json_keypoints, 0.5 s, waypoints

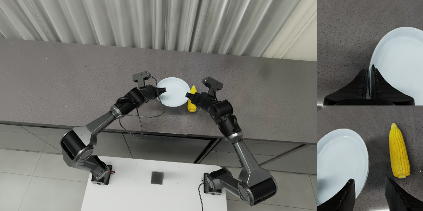R 293 -143 200, 64 25 -73, -11 -90 -41, 31. L 343 40 153, 63 -27 -73, 7 -91 40, 3. Camera -152 -6 914, 48 3 -87, 8 -100 1
{"right": {"points": [215.9, -172.7, 287.1, 295.8, -119.9, 210.5, 290.0, -165.7, 189.6]}, "left": {"points": [267.4, 72.4, 239.8, 343.8, 29.2, 157.2, 342.3, 50.0, 148.1]}}

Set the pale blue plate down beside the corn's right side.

{"right": {"points": [262.5, -152.6, 245.5, 342.0, -101.7, 167.4, 336.3, -147.3, 147.8]}, "left": {"points": [267.4, 72.5, 239.8, 343.8, 30.5, 156.7, 342.4, 48.8, 148.6]}}
